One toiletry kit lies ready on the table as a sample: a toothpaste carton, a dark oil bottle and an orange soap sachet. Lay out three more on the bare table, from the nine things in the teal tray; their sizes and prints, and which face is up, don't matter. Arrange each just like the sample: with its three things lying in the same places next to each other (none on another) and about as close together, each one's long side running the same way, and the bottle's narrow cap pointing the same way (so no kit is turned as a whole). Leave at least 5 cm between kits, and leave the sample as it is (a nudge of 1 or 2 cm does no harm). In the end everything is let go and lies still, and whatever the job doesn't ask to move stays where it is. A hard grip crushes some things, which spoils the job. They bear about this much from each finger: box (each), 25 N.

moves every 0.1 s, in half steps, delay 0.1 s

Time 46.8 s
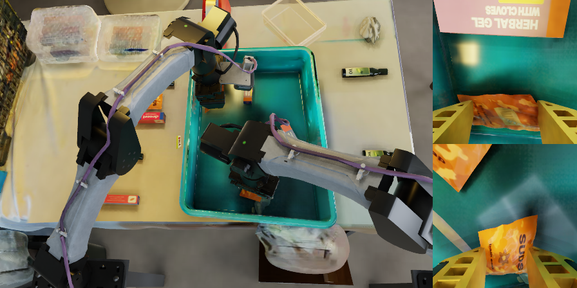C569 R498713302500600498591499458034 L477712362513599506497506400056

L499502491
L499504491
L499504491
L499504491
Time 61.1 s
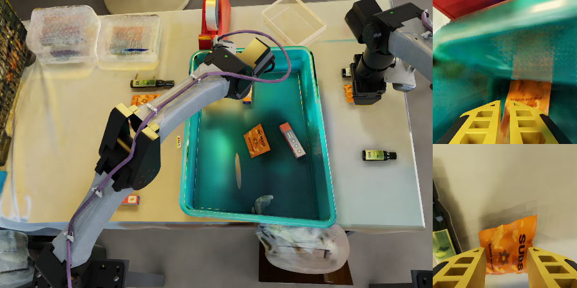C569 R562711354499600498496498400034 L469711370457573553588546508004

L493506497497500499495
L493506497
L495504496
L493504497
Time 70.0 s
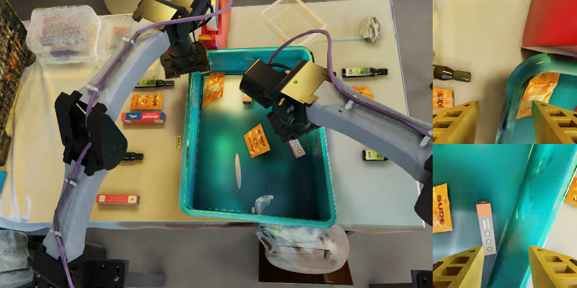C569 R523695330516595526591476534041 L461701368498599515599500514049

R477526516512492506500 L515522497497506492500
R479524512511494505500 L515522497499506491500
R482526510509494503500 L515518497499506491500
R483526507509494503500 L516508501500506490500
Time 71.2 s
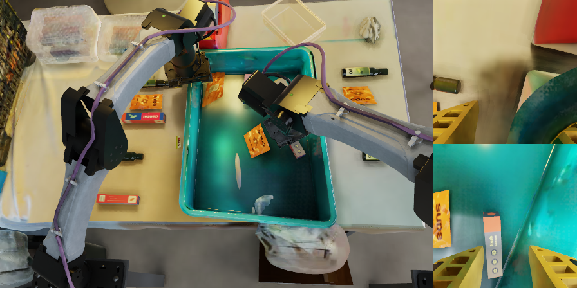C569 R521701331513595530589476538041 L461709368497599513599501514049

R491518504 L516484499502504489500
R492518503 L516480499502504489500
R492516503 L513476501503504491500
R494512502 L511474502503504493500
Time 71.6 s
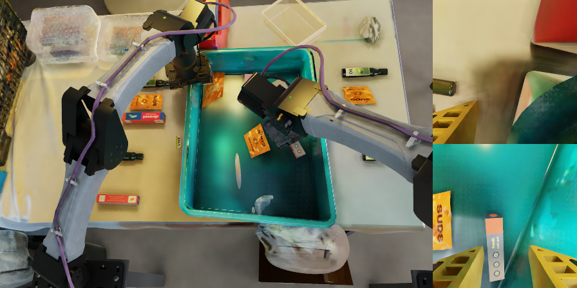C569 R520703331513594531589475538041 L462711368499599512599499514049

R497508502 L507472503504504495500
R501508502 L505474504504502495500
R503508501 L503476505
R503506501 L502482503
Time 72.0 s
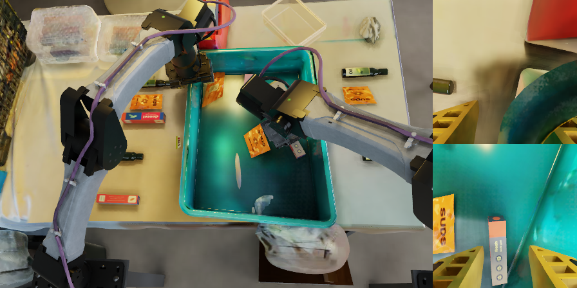C569 R519703332512594533589476538041 L462708368502599513599497512049

R503506498 L501494502
R503506498
R503506498
R502506499 L498504501
R502506499 L500504500
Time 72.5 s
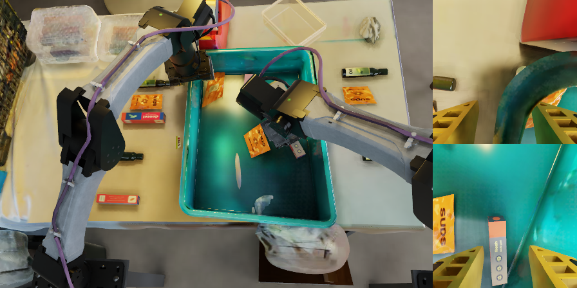C569 R519703332512594533589476538041 L463707368502599514599496512049

R502506499 L498506501
R502504499 L500506500
L499508498
L499510498
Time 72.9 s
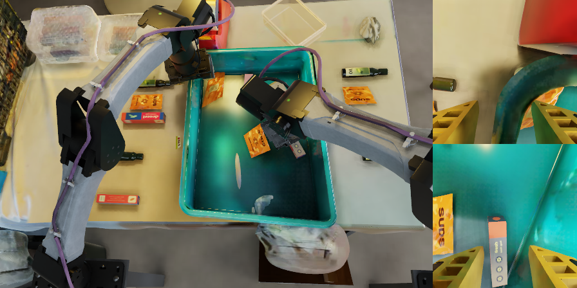C569 R519703332512594532589475538041 L463706369503599515599495512049

L498510497
L498510497
L498510497
L498510497
L498510497
L495516496
L489522495497502502500
L487528495495504503500
L486526500
L492522506500506500500
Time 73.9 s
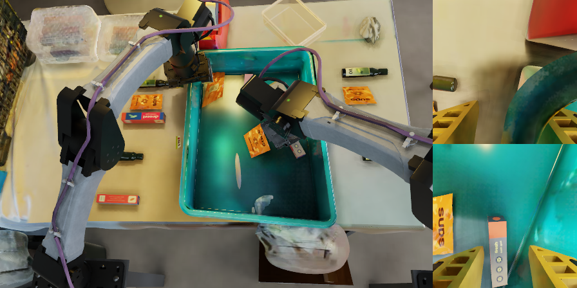C569 R519704332512594532589475538041 L461709367501599512599497512049

L493524505
R498510501 L499518506
R497520502500502500500 L501516504499504498500
R497526502 L502514503
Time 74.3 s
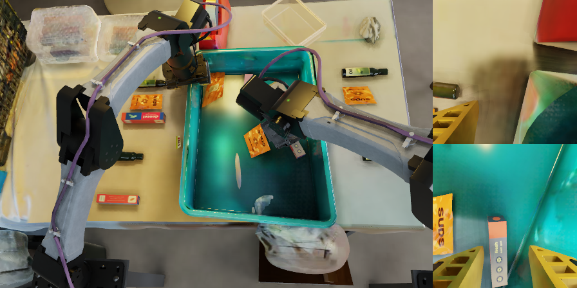C569 R519704332513594532589475538041 L460711368501599512599498510049

R496528501500504500500 L501514502
R494524502 L501516502
R496514501 L499516503
R497514499 L499518503
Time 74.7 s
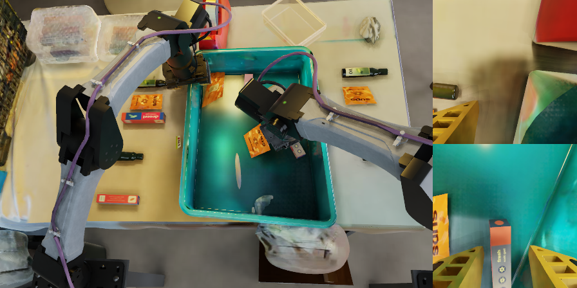C569 R519708332514594531589474538041 L460711368502599511599497510049

R497516499 L501520502
R499520498 L501522502
R499518498 L500522500
R499512498 L500522500
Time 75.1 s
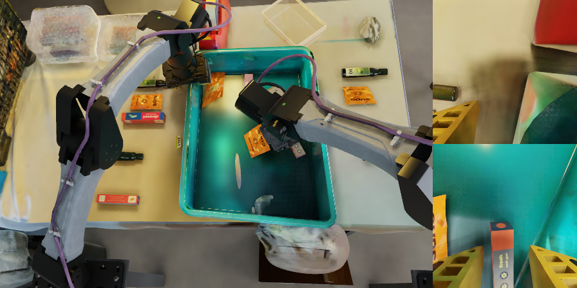C569 R519710332514594531589474538041 L460711368502599512599497510049

R497506499 L499522498
R497504499 L499520498
R497504499 L499520498
R499504498 L499518498
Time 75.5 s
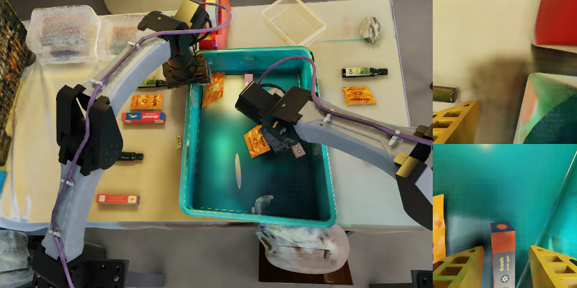C569 R519710332513594531589475538041 L460712368502599512600497509049

R499504498 L500514500
L500512500
L499510498
L499508498
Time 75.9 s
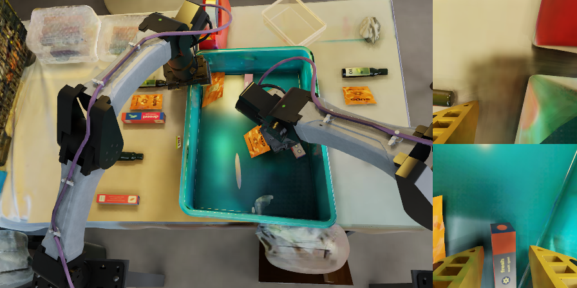C569 R519711332513594531590475536041 L460713368502599511600497509049

hold
hold
R502500499500500500476
R500500500500500500476
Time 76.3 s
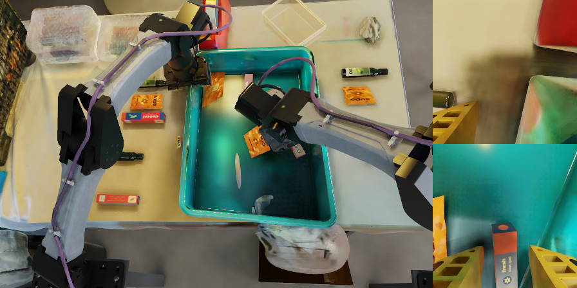C569 R519711332513594532590475536029 L460713368502599511600497509049

R500500500500500500488
hold
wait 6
R500500500498500501495
R500500500498500501495
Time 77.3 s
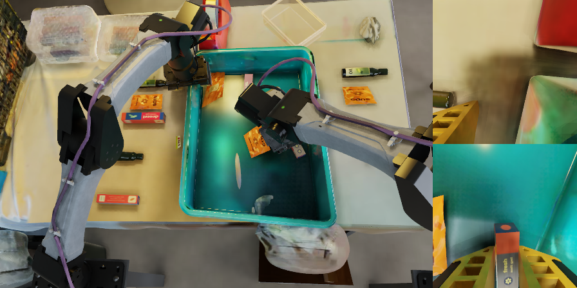C569 R519711332514594532590475536016 L460713368502599511600497509049

R500500500500500500495
R500500500498500501495
R500500500498500501495
R500500500498500501508
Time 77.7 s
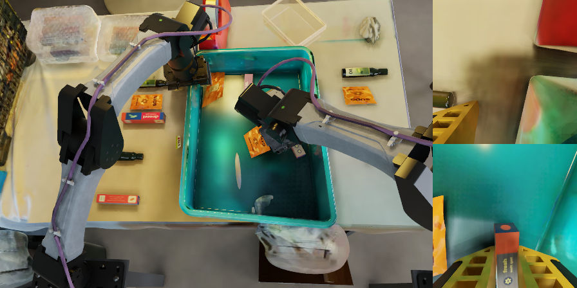C569 R519711332514594532590475536016 L460713368502599511600497509049

hold
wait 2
R494472502
R488442504 L502502499500496500500
R483416507 L504502499
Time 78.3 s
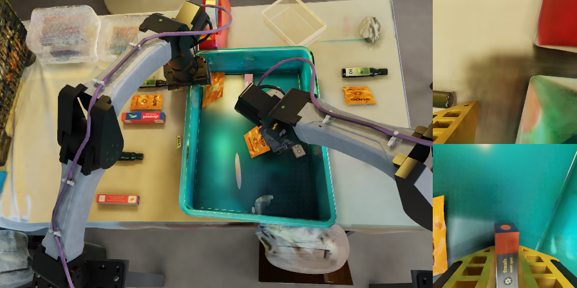C569 R518709332513594532590475536016 L460713368502599511600497509049

R485402506 L504502499501494502500
R496404498 L507502500501492502500
R505412489495500493500 L509502499501490502500
R513418484492500491500 L507502500501490502500
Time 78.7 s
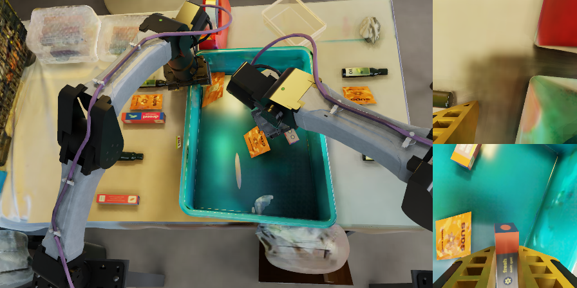C569 R514693336509593535591478535016 L460713368502599511599497510049

R518418480492500491500 L506502501501490502500
R533432463487488492500 L507502500502490503506
R549444444484476491500 L509502499502490503506
R563462430480462492500 L509502499502490503507
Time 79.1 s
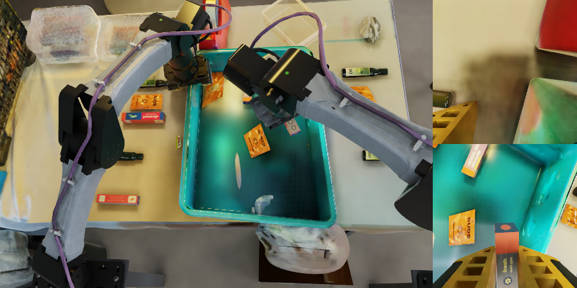C569 R516687333512594531589476539016 L461713368502599512599496514054

R564446427484454501500 L512502499502490503505
R554434434490450514500 L513502498502490503506
R546438447493448522500 L513500498503492505500
R542450452495446521500 L514500495503492505506
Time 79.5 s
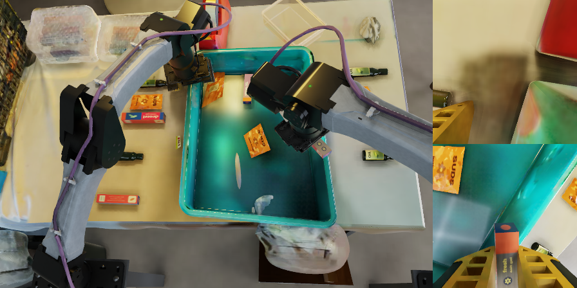C569 R528685319511597520578479560016 L461713369502599512598496517060

R540462453495444521500 L514500495503492505500
R538470450495444521500 L514502495503492505506
R539470447496444522500 L515502494503492505500
R539470447497442524500 L517502496503492505506
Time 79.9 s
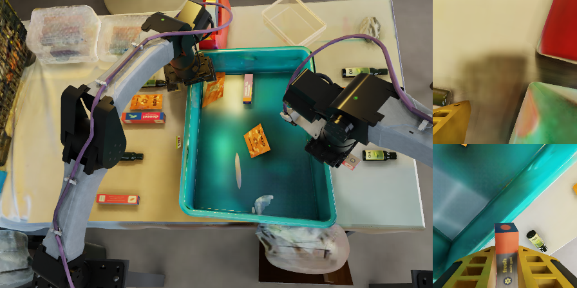C569 R538685310503599514562487577015 L461713369501599513598497520067

R537472445498442526500 L518502495503492505500
R536482446499442527500 L518502495503492505506
R534494447501444526500 L517502493502492506500
R529510451501446526500 L517500493502492506506
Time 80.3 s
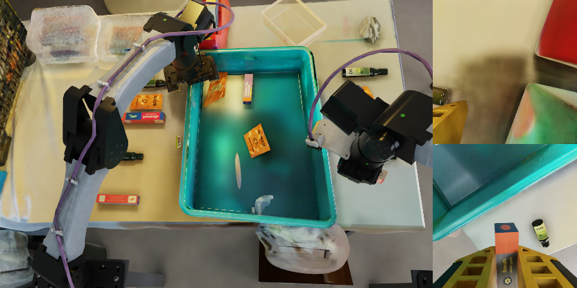C569 R547686301494600507542496590015 L462713370500599514597497523074

R525520456503450525500 L517502493502492506500
R522528461504452527500 L515502490502492506506
R520530462506454527500 L514502493503492505500
R515532468508456529500 L516502491503492505506
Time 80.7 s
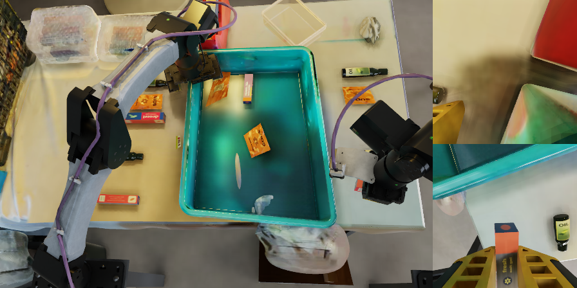C569 R555695292488599501524502597015 L463713370499599514597498525080

R509532474509460528500 L516502491502492503500
R496516488510468525500 L517502493502494503500
R486514497512476521500 L515502494502494503500
R480512506512482521500 L514502495502494503500
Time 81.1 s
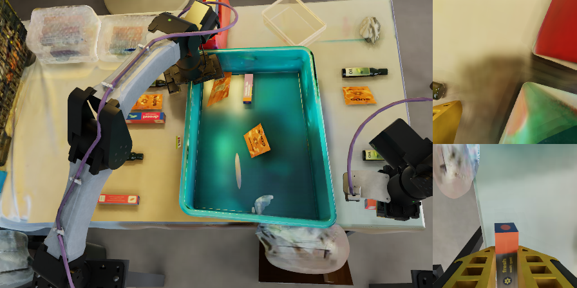C569 R559703287483599497510504599015 L463713369498599514596498527083

R482516505510488518500 L514502495502494503500
R483514507509490516500 L512502496502494503500
R483508507507492514500 L512502496502494503500
R486508507506494513500 L512502496502494503508
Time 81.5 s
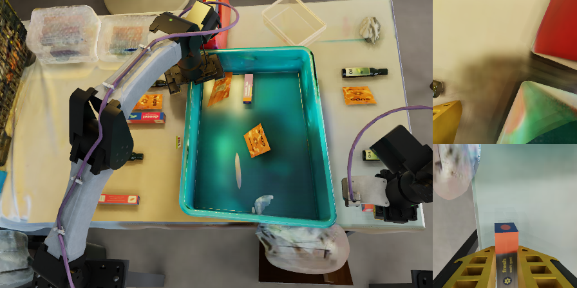C569 R558707287480598500506502600015 L463713369497599513596499528083

R488510504504496512500 L511502498505494504508
R489512502502496511500 L512502499505494504500
R489512502502496511500 L513502501507494503500
R488510504502496511500 L513502501507494503500
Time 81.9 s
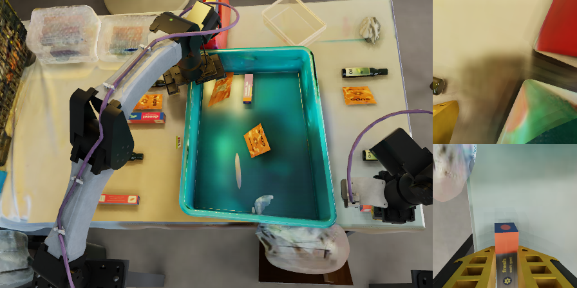C569 R558709287479598500506501600015 L463713368497599513596500529090

R488504504502496511500 L513502501507494503500
R488500504501496509500 L513504501506494501500
R488496501503496508500 L513504501506494501500
R490494500501496509500 L513502501506496501500
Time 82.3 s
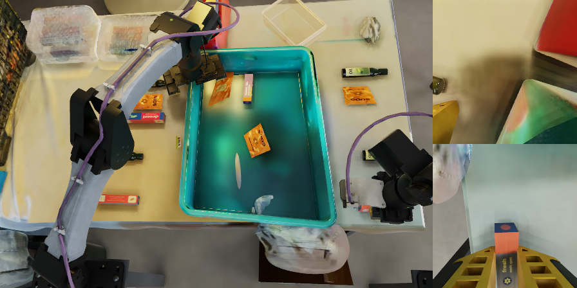C569 R558711288479598500506501600015 L463713368496599513596500529090

R490492500501496509500 L513504501506496501500
R492492498501496509500 L513504501506496501500
R492494498502496506500 L513504501506496501500
R494494499502496506500 L513504501506496501500
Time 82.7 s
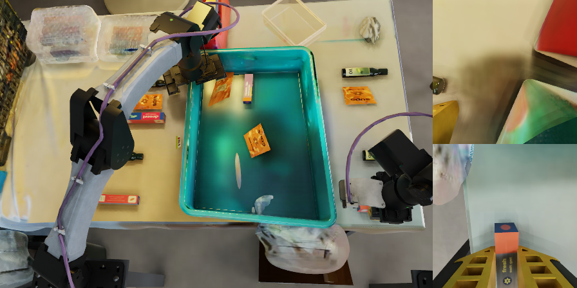C569 R558711287477597500505501600015 L463713368496599513596500529090

R497492502 L513504501506496501500
R497492502 L513502501506496501500
R498492504 L513504501506496501500
R498494501 L513504501506496501500
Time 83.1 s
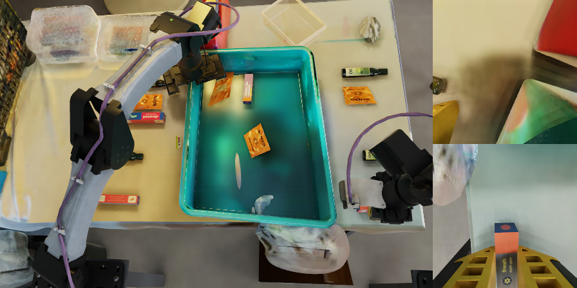C569 R557710287475597500504501600015 L463713368496599513596500529090

L513504501506496501500
L513502501506496501500
L513504501506496501500
L513504501506496501500
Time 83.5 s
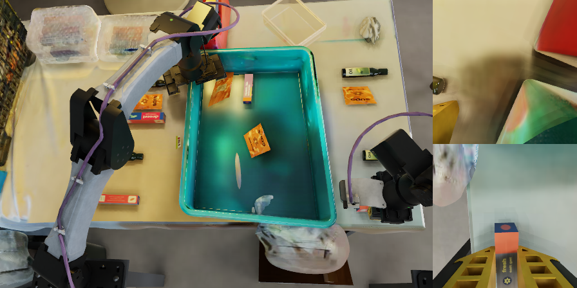C569 R557710287475597501504500600015 L463713368496599513596500529090

L513474501507496503500
L513446501508496502500
L514420503513496498500
L509394503518496495500
L508372504522496492500
L508344504526498489500
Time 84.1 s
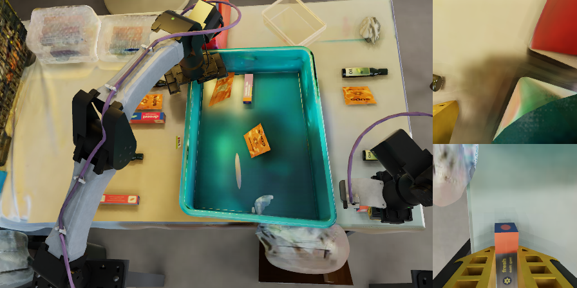C569 R557710287475597501504500600015 L464712368496599513596500529091

L508346504526498489460
L508356504525498490460
L506352501526498492477
L504348499528498491500
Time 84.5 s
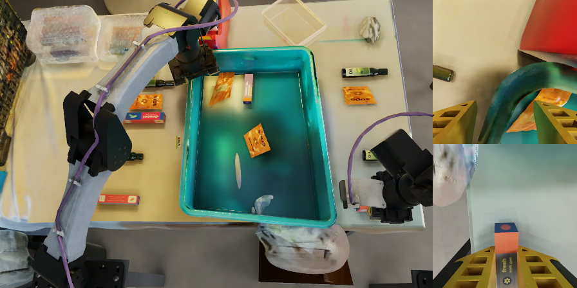C569 R557710287475597501504500600015 L465704370499598518595495529051

L503358498525498490500
L515344497530506491500
L524342493533516492500
L522360492530514494500
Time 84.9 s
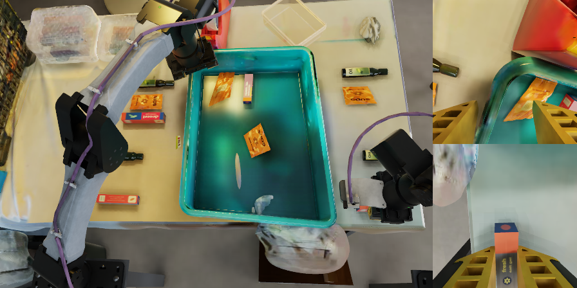C569 R557710287475597501504500600015 L466696370502597523596491528050

L532374490529526497500
L540388492532536500500
L550400492532544505500
L558404492533548506500
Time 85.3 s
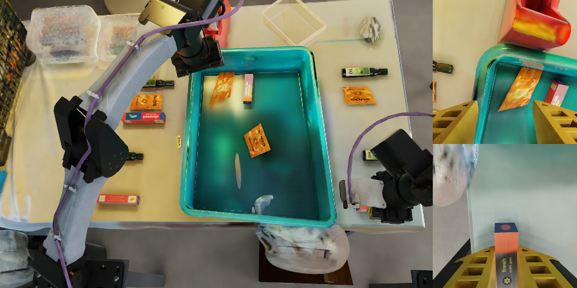C569 R557710287475597501504500600015 L472693367504597526599493513050

L558424496531548506500
L556442503529544507500
L537470511521530505500
L523500516515518507500
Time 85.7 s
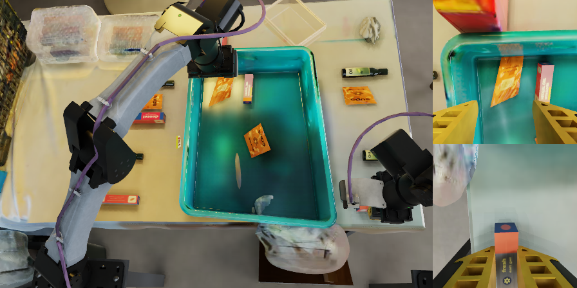C569 R557710287475597501504500600015 L479692364506596529600497491050

L512522518511510505500
L510528518509506503500
L509518513511504502500
L511496516512502499500
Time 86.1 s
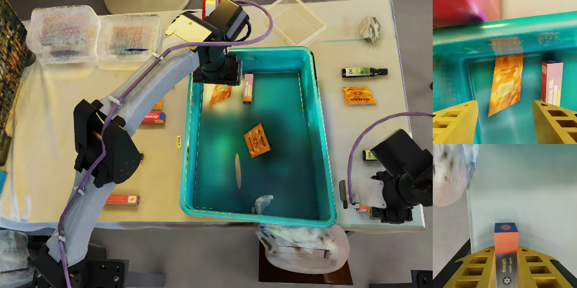C569 R557710287475597501504500600015 L479702364503597526599500487050

L511492516513502498500
L511490516513502498500
L510488515515502497500
L510486515515502497500
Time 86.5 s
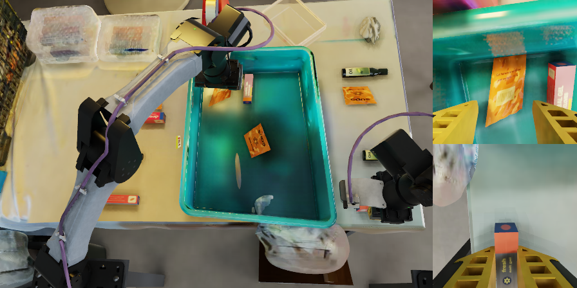C569 R557710287475597501504500600015 L479706364503597525599501487050

L510482515515502497500
L512472518517502496500
L512470518517502496500
L510472515515502497500
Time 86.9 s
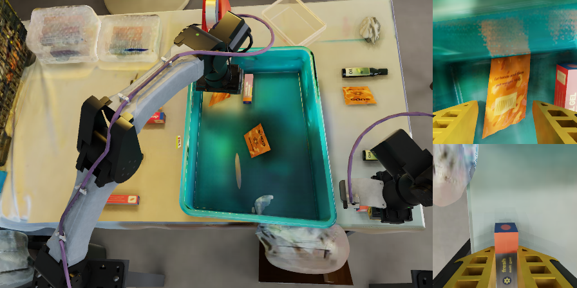C569 R557710287475597501504500600015 L479710364502597525599501487050

L510466515515502497500
L510460515515502497500
L510458515515502497500
L509458513515502497500
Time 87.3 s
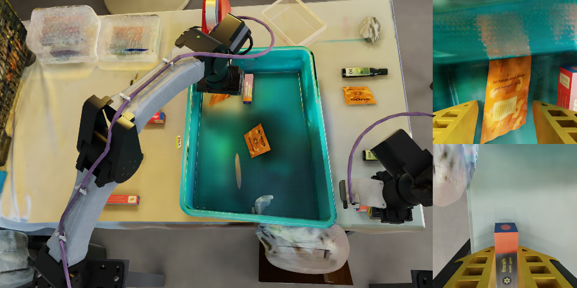C569 R557710287475597501504500600015 L480712365503597525599501487050

L508458512513500498500
L508456512513500498500
L509454513514500495500
L510456510512502496500
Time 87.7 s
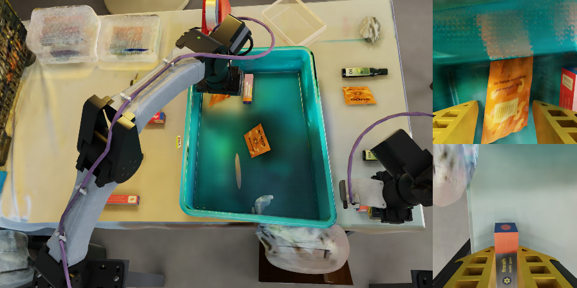C569 R557710287475597501504500600015 L479712365501596526599502487050

L510458510511502495500
L507460507508500494500
L503468505507500495500
L501484502
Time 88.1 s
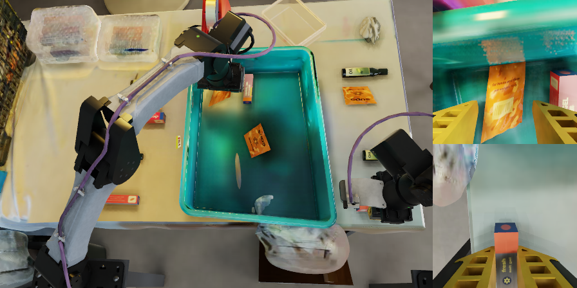C569 R557710287475597501504500600015 L481707367504595531599500486050

hold
L497514495
L498514494
L498512497
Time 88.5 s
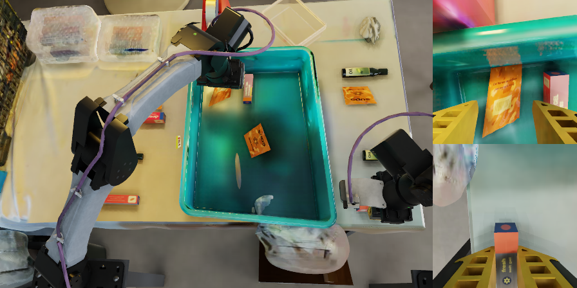C569 R557710287475597501504500600015 L481706366504595532599500487050

L501508497
L501508497
L501508497
L502506499
L500506500
L500506500
L500506500
L500506500
L500506500
L499510506
L500516510
L500524510
L500532510
L500538510
L500544507
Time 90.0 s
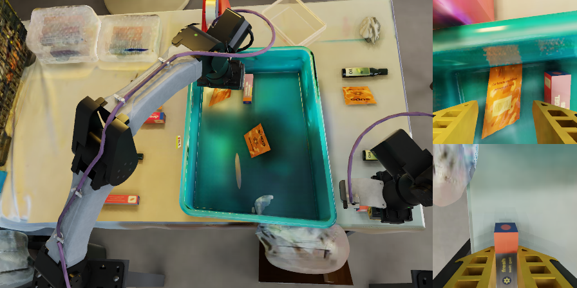C569 R557710287475597501504500600015 L481706367505594533599500486050

L495546503
L493550500495500503500
L493550500495500503500
L494550502
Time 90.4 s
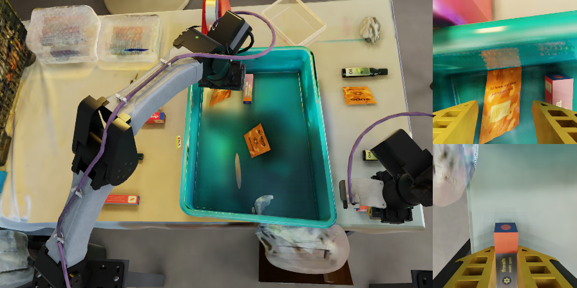C569 R557710287475597501504500600015 L481708367505594533599499486050

L494546502
L493542500495500503500
L493536500495500503500
L493534500495500503500
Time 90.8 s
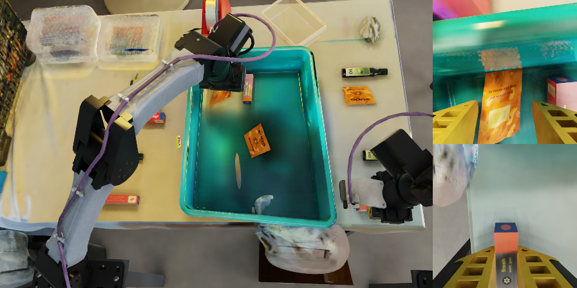C569 R557710287475597501504500600015 L482710368505594533599499486050

L493534500495500503500
L493534500495500503500
L493528497
L496516498
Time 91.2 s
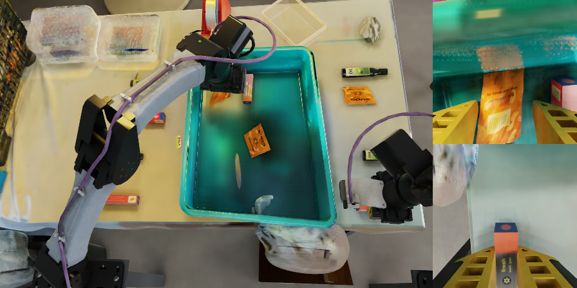C569 R557710288475597501504500600015 L481713367504595532599500486050

L496510498
L496510498
L498510497
L498510497
L498508497
L498508497
L498508497
L498508497
L498508497498500501473
L498508497498500501473
